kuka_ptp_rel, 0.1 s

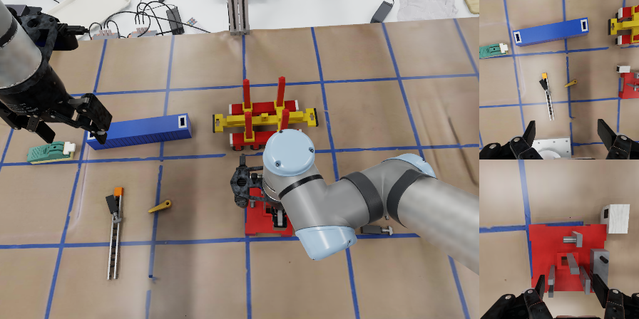R joints 112 -79 124 -136 -90 -65, 380 -79 65, 0 0 -100, 100 -6 0, 69. L joints -88 -83 -96 -95 92 6, 428 268 352, -7 3 -100, -6 -100 -2, 87. Camera 178 -25 797, 41 4 -91, -2 -100 -6

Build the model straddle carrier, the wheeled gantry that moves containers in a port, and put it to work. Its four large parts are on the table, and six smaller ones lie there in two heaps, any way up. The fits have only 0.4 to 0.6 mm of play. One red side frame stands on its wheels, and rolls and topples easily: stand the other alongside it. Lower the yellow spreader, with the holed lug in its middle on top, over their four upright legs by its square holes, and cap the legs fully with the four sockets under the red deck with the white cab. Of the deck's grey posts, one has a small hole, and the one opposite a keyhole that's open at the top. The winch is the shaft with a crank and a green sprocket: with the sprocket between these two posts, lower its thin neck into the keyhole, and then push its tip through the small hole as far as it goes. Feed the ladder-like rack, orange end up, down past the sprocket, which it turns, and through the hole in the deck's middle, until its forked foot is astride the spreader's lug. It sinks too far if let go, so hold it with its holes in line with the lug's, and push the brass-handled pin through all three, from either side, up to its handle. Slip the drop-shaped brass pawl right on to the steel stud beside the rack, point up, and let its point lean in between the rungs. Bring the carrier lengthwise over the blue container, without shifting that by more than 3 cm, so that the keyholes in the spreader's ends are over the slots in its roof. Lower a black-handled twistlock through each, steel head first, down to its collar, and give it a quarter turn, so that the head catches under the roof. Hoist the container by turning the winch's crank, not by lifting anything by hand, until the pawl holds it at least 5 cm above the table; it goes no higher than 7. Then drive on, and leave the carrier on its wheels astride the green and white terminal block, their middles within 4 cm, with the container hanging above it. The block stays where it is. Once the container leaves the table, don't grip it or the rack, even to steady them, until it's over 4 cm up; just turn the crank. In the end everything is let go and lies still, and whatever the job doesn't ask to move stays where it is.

R: PTP_REL {A1 -0.07, A2 -0.06, A3 0.10, A4 -0.04, A5 0.00, A6 -0.08}
R: GRIP(28.3)
